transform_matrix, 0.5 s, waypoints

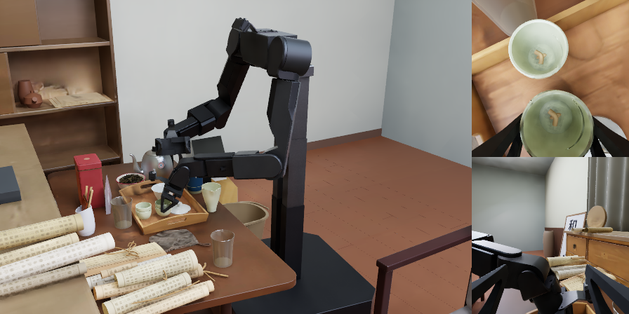R 461 -44 250, 16 93 34, 99 -17 0, 87. L 525 42 51, 44 -16 -88, -34 -94 0, 63. Base. Camera 848 1666 838, -33 -88 -34, -94 35 0
right matrix: -0.055 0.986 0.158 0.461 -0.337 -0.167 0.927 -0.044 0.940 -0.002 0.341 0.250; gripper: 0.087
left matrix: 0.829 -0.343 0.442 0.525 -0.301 -0.939 -0.163 0.042 0.471 0.002 -0.882 0.051; gripper: 0.063
base: 0.000 0.000 0.000

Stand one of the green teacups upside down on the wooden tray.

right matrix: -0.060 0.985 0.159 0.461 -0.334 -0.170 0.927 -0.044 0.941 0.003 0.339 0.250; gripper: 0.088
left matrix: 0.849 -0.326 0.415 0.524 -0.207 -0.929 -0.306 0.039 0.486 0.174 -0.857 0.102; gripper: 0.048
base: 0.000 0.000 0.001
